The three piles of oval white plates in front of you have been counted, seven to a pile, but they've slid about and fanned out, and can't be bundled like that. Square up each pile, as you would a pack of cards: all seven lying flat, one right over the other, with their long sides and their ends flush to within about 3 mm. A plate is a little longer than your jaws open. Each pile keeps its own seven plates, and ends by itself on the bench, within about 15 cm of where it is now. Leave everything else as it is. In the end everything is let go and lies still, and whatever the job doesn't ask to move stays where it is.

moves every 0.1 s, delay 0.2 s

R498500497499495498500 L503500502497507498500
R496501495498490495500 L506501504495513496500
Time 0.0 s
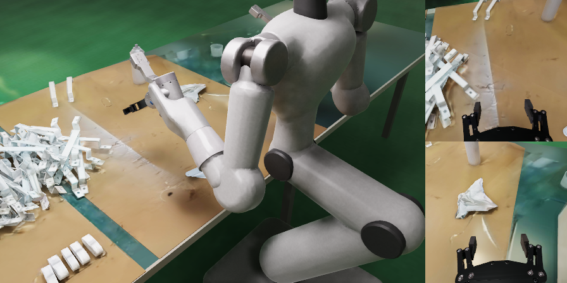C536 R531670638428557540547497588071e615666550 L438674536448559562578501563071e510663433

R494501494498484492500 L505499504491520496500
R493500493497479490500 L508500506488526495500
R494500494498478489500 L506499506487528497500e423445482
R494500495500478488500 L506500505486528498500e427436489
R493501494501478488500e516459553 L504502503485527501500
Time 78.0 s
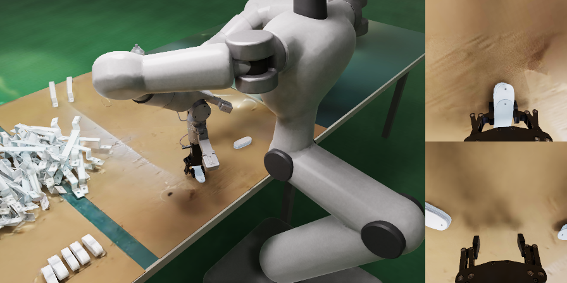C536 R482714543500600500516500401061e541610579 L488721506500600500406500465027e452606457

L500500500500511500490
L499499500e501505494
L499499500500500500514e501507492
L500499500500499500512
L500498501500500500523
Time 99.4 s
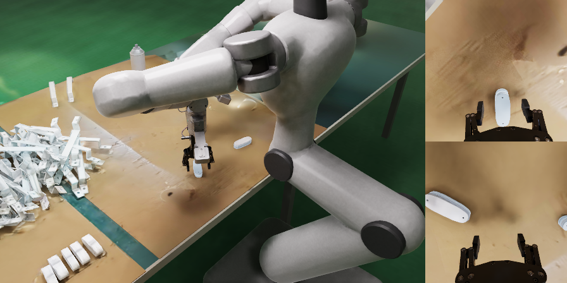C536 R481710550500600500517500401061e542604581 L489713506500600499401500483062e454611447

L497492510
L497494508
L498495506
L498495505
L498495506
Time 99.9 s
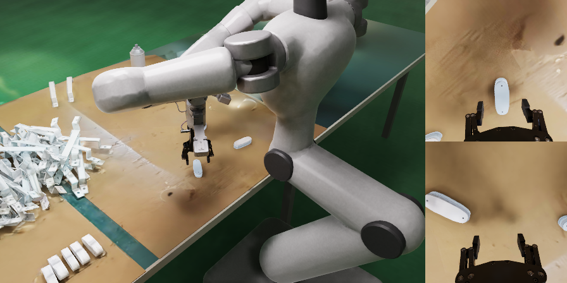C536 R481710550500600500517500401061e542604581 L488709509500600500401500483062e453609449

L498495506
L498496504
L498498502
hold
hold
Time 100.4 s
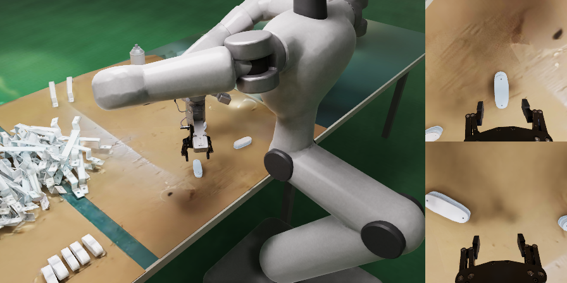C536 R481710550500600500517500401061e542604581 L488707511500600500401500483062e453608450

hold
hold
hold
hold
hold
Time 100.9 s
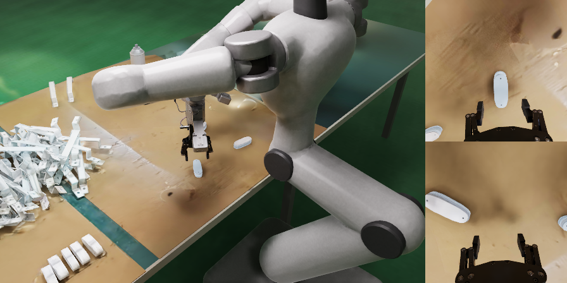C536 R481710550500600500517500401061e542604581 L488707511500600500401500483062e453608451

hold
hold
hold
hold
hold
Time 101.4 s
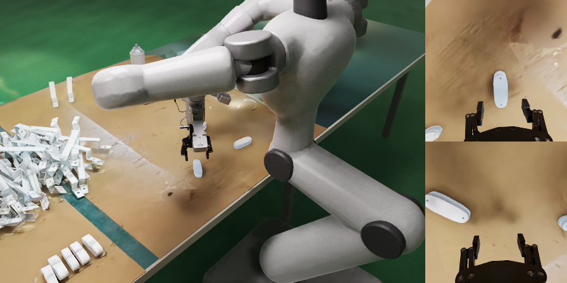C536 R481710550500600500517500401061e542604581 L488707511500600500401500483062e453608451

hold
hold
hold
hold
hold
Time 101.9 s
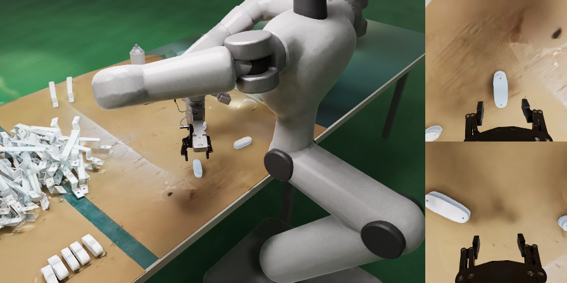C536 R481710550500600500517500401061e542604581 L488707511500600500401500483062e453608451

done
